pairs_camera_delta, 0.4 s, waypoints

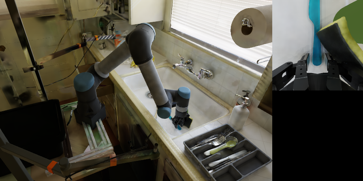R 297 240 1241, 3 81 59, 94 -23 26, 34. Camera 942, 0 -81 -58

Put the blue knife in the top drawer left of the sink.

position x=+1 y=+4 z=+2 rotation rx=+0.0 ry=+0.0 rz=+0.0 grip=+1
